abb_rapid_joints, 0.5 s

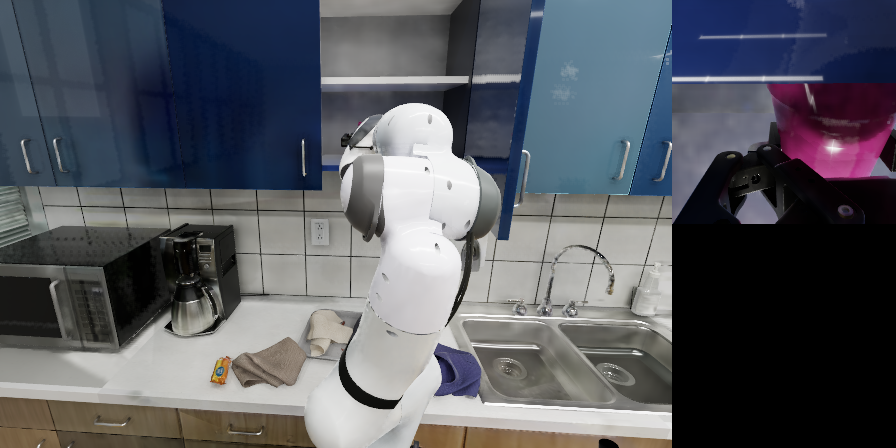R joints 40 -15 -35 -105 -152 158 140, 686 12 735, 96 -10 24, 11 99 1, 69. Camera -463 37 781, 95 6 -29, 7 -100 0
MoveAbsJ [40.3,-15.2,-34.5,-105.5,-151.8,158.3,139.7], vmax, fine, tool0;
g_MoveTo 68.6;

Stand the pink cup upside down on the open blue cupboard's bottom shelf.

MoveAbsJ [41.2,-13.3,-35.5,-104.3,-153.0,158.2,141.3], vmax, fine, tool0;
g_MoveTo 68.7;
